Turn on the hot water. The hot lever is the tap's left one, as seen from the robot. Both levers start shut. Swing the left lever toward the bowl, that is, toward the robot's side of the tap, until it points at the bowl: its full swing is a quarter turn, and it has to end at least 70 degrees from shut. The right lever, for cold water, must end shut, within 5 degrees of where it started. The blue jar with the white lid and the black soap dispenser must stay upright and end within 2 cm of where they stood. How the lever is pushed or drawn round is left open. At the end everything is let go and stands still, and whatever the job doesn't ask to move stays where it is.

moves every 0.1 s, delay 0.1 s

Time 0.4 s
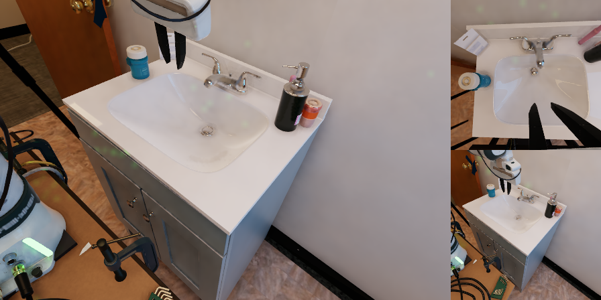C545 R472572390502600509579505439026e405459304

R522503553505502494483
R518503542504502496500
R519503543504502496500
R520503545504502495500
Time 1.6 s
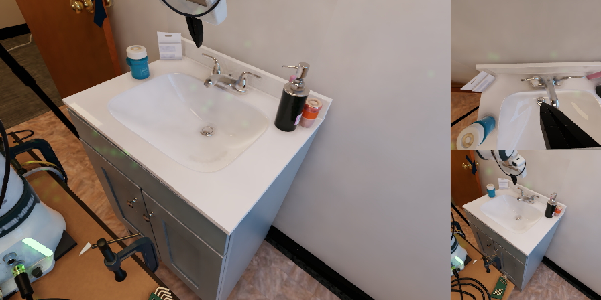C545 R484574424516596523579502438000e423463322

R520508552506502494500
R516508543505502496500
R517513543505502496500
R519517543506502495500
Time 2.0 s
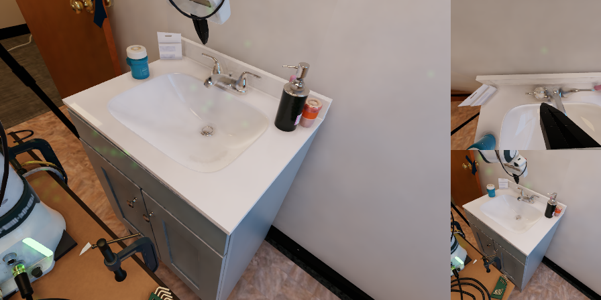C545 R488576435520594527579501438000e429466329

R521519546507502493500
R516516537505502495500
R513521529503501497500
R511523522
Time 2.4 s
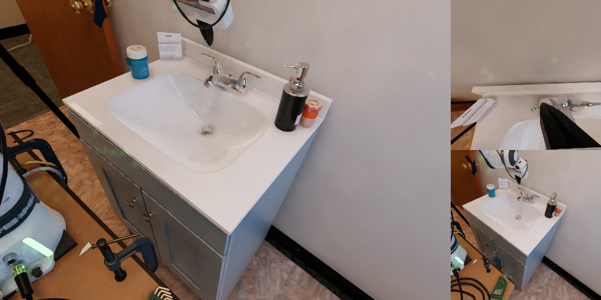C545 R492583445525592531578500438000e434472337

R510522518
R510521515
R508514513
R507511511
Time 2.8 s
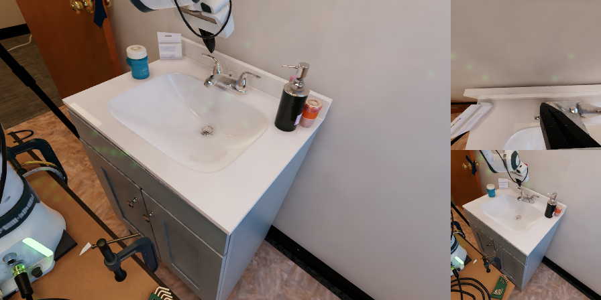C545 R493589447525592531578500438000e437475341

R506509509502501498500
R505508508502501498500
R505509507
R504509507
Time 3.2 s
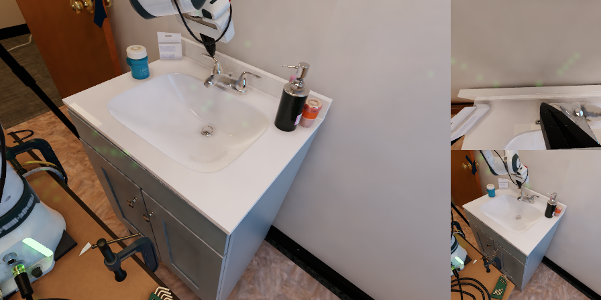C545 R493592448525592532578500438000e438477343

R504509507
R505508507
R505505507
R505503507
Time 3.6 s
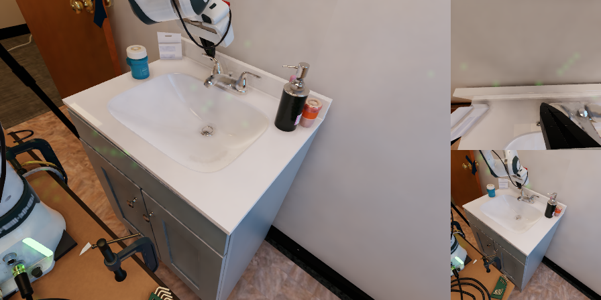C545 R493595448525592532578500438000e439478344

R505501507
R504500507
R504500507
R504499507
R505499506
R505500506
R505500506
R505500506
R504499507
R504499507
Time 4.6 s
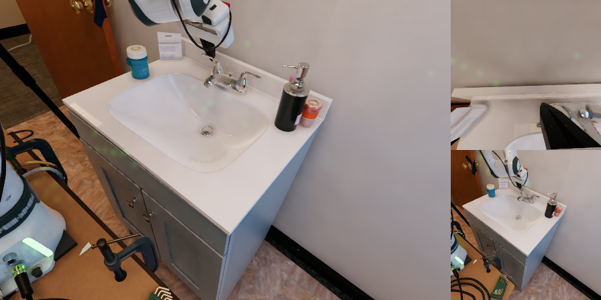C545 R494595448525591532578500438000e439478344

R504500506
R503500505
R503500504
R503500504
R503500505
R503499505
R503499505
R503499504
R503500504
R503500504
R503500504
R503500504
R503499504
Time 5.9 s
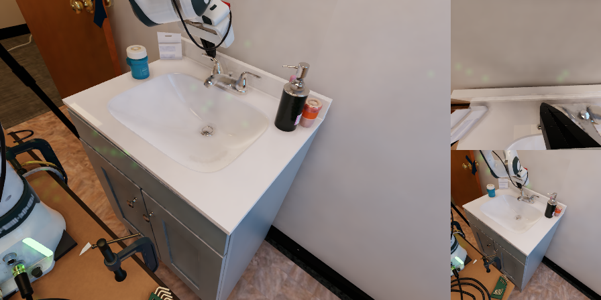C545 R494595449526591532578500437000e439478345

R502500504
R501500503
R501500502
R495500498
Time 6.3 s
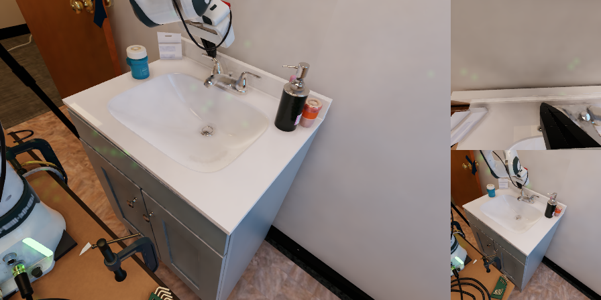C545 R494595449526591533578500437000e439479345

R489499493
R485499488
R481499482
R482497475
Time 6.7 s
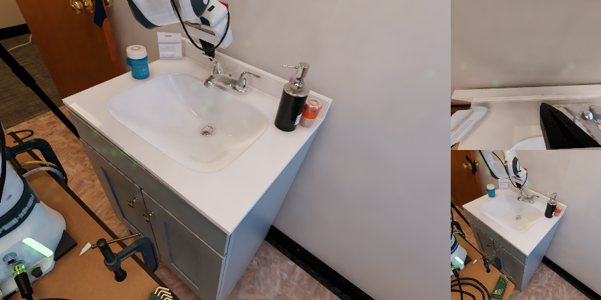C545 R492596450526591533578500437000e439479345

R483495470
R484493464
R485493461
R488493461
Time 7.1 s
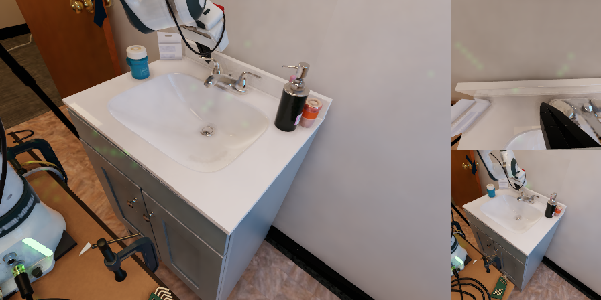C545 R490597445526590534578501438000e437477343

R491493463
R493493466
R495493472
R497493475
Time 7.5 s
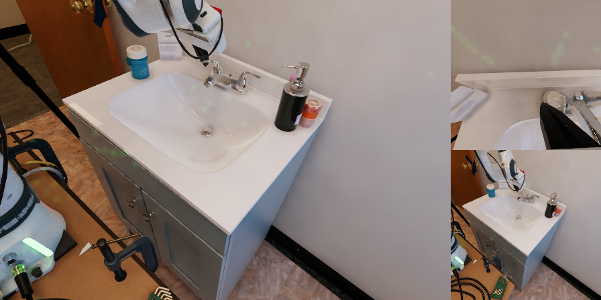C545 R488597440526591533578501437000e436474341

R499493477
R500493477
R501493476
R501492476
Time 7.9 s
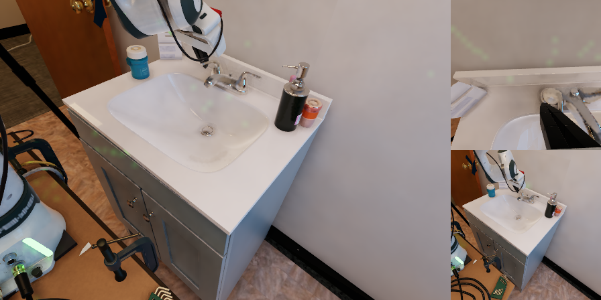C545 R489597438526591533578501437000e435473340

R500492479
R499492481
R498492484
R498492485
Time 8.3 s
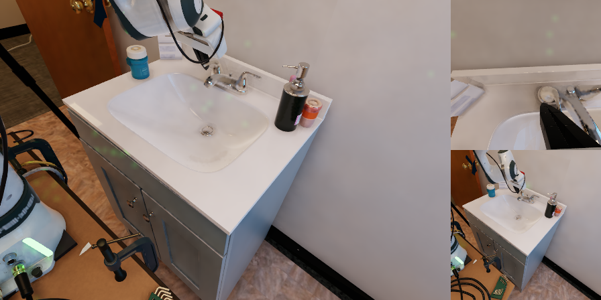C545 R489597436526591533577501436000e435473339

R498491486
R499491486
R499491486
R499491486
R499491486
R499491486
R498492487
R498494490
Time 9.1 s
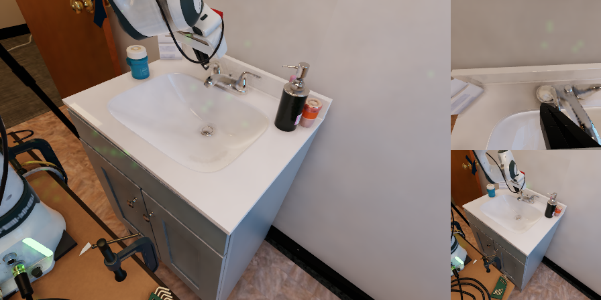C545 R489596433527591533577500437000e435472337

R498496494
R499499498
hold
hold
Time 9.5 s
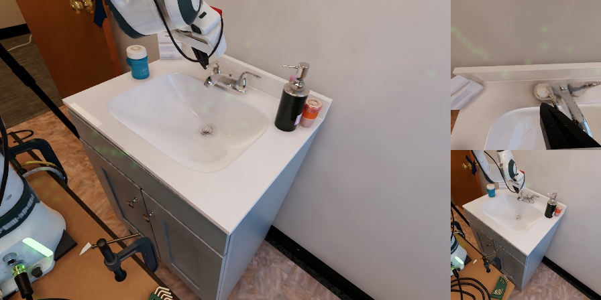C545 R489595432527591533577500437000e434471336

hold
hold
hold
hold
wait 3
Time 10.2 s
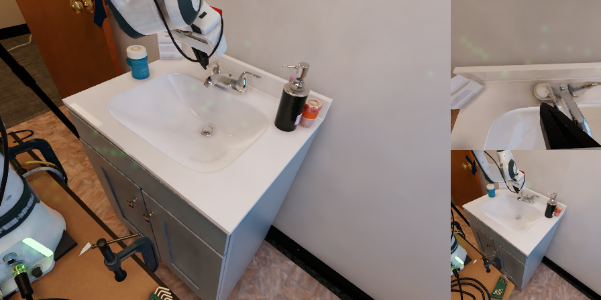C545 R489595432527591533578500437000e433470335

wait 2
R491488501
R482474500
R474459494
R468447485
R467445476499502501540
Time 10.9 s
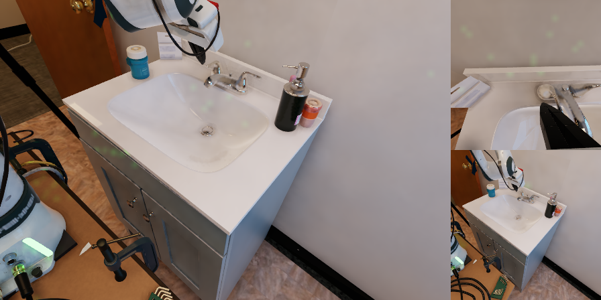C545 R485590433526590534579500438000e431469333

R469448469499502501540
R477465473499502501540
R485481479499502501540
R491493487499502501536
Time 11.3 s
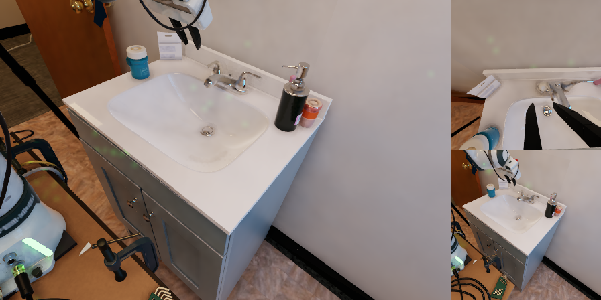C545 R478575428528590533578499438059e421463322

R495500493500502502521
R497501497500502502506
R497500498
R497499499
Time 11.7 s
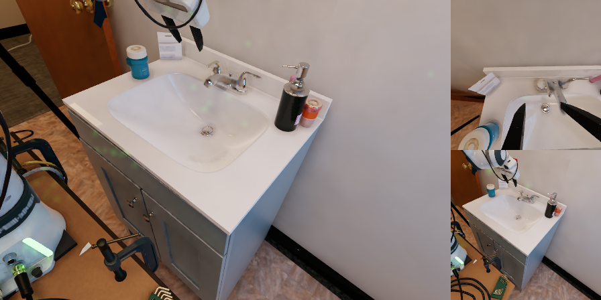C545 R477575426528590533578499438079e419462320

R497499499
R497499499
R497498500
R497498500
R497498500
R497498500
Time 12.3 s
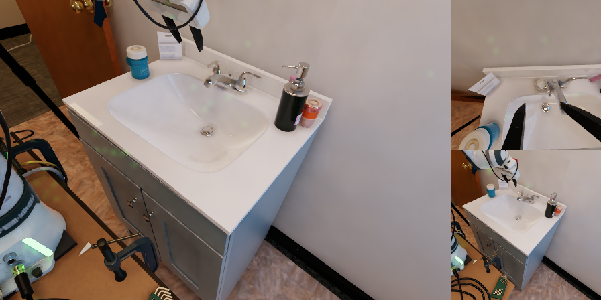C545 R477575426527590533578499437079e419462320

R497498500
R497498499
R498498499
R498498499
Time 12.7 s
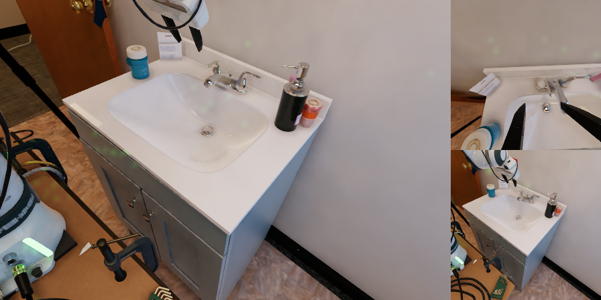C545 R477575426527591533577500436079e419462320

R499498498
R499498498
R499498498
R499498498
R499498498
R499499498
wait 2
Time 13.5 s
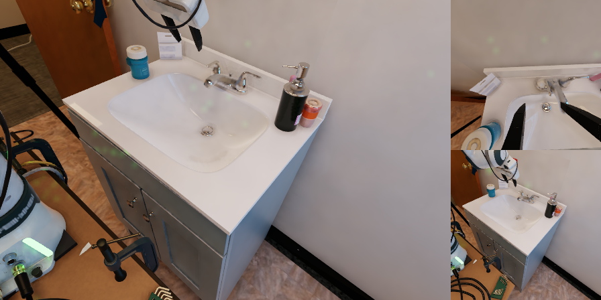C545 R477575426527591533577500436079e419462320

hold
hold
hold
hold
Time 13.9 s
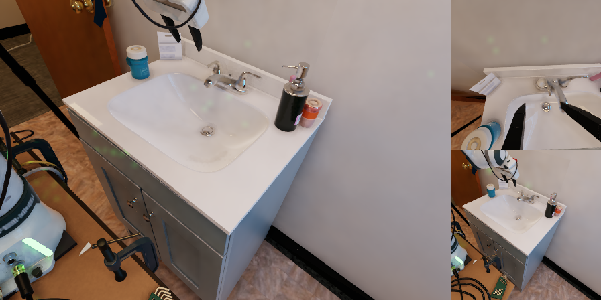C545 R477575426527591533577500436079e419462320

hold
hold
hold
hold
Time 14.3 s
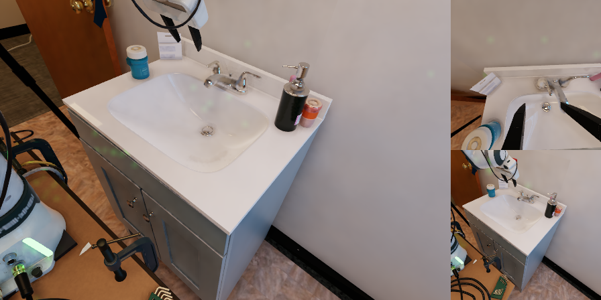C545 R476575426527591533577500437079e419462320

hold
hold
hold
hold
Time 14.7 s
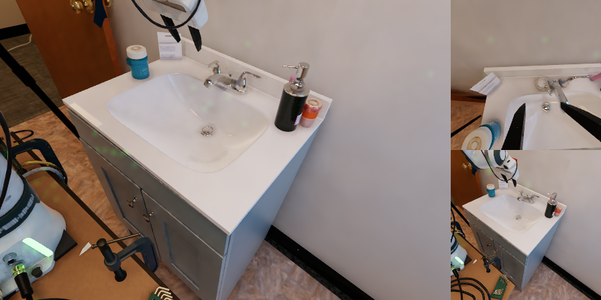C545 R476575426527591533577500437079e419462320

done
